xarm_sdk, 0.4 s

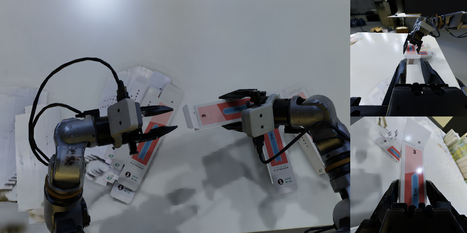R 318 -93 102, 18 83 -53, 89 10 45, 51. L 287 19 178, 21 -94 -25, -98 -21 -2, 27. Camera 102 13 916, 25 -1 -97, -3 -100 0
right.set_servo_cartesian([318.4, -92.9, 102.5, 139.7, -45.8, 127.7])
right.set_gripper_position(532)
left.set_servo_cartesian([287.0, 19.4, 178.5, -174.7, -75.4, -82.8])
left.set_gripper_position(284)

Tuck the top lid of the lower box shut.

right.set_servo_cartesian([318.6, -93.2, 102.4, 139.8, -45.8, 127.6])
right.set_gripper_position(401)
left.set_servo_cartesian([293.7, -11.3, 167.4, -178.6, -75.5, -78.4])
left.set_gripper_position(278)
